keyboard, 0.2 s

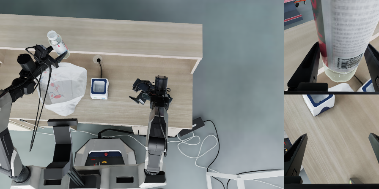R -31 1227 368, -64 63 43, 54 -2 84, 90. L -394 1124 539, 63 18 76, 77 -2 -63, 57. Camera 1489, 0 96 27, 100 0 0

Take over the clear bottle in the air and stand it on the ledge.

R> d42 f16 s4 L> a21 f4 w42 q5 x40
